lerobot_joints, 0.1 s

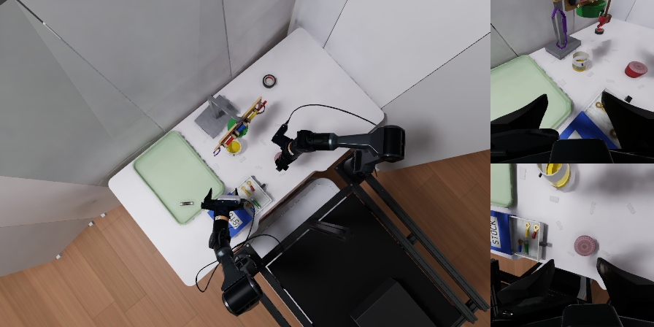R joints 40 88 -56 5 52 26, 215 -93 141, 5 20 -98, 23 -96 -19, 75. L joints -4 81 -15 57 -35 -28, 271 179 127, 62 -54 -58, -66 -75 -1, 95. Camera 179 144 1284, 10 -9 -99, -65 -76 0
{"right_j1.pos": 40.3, "right_j2.pos": 88.2, "right_j3.pos": -55.5, "right_j4.pos": 5.1, "right_j5.pos": 51.8, "right_j6.pos": 26.1, "right_grip.pos": 75, "left_j1.pos": -3.5, "left_j2.pos": 80.7, "left_j3.pos": -14.9, "left_j4.pos": 57.1, "left_j5.pos": -34.8, "left_j6.pos": -27.8, "left_grip.pos": 95}

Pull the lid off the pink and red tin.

{"right_j1.pos": 41.8, "right_j2.pos": 93.3, "right_j3.pos": -56.7, "right_j4.pos": -0.8, "right_j5.pos": 53.0, "right_j6.pos": 38.8, "right_grip.pos": 76, "left_j1.pos": -3.7, "left_j2.pos": 80.5, "left_j3.pos": -14.5, "left_j4.pos": 56.6, "left_j5.pos": -34.3, "left_j6.pos": -28.0, "left_grip.pos": 95}
